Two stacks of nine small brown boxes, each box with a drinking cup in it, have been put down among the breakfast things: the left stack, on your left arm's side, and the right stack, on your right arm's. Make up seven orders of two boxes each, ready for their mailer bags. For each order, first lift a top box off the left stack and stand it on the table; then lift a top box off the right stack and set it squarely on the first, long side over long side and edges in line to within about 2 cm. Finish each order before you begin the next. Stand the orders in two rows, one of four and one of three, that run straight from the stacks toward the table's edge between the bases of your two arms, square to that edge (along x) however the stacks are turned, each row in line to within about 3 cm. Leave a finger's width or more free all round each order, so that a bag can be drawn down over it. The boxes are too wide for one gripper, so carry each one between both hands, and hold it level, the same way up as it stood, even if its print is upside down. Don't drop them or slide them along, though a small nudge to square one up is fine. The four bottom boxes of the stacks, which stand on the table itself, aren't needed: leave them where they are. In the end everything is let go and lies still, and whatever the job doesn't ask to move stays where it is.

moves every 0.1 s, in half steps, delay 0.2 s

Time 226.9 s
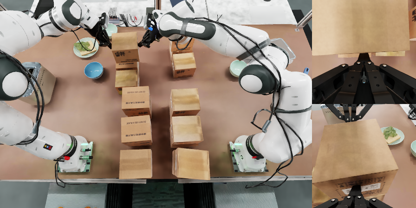C569 R471689418427568500505505600000e595621330 L433688414539592492504490401001e379591307

R544454432502496504500 L602460469
R540458432500494504500 L598464471
R536460438500494504500 L594466475
R514464450500494506500 L574474486
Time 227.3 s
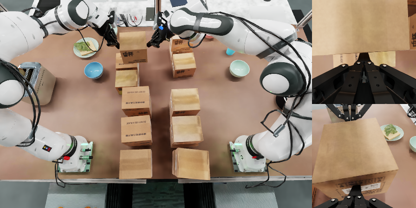C569 R484683412428570501506505600000e604608322 L446682408539592492502490401001e380590303

R508466454500492506500 L568478490
R500468458498492508500 L564480492502500502500
R496470460498492508500 L562482494
R494468466498492508500 L562482494
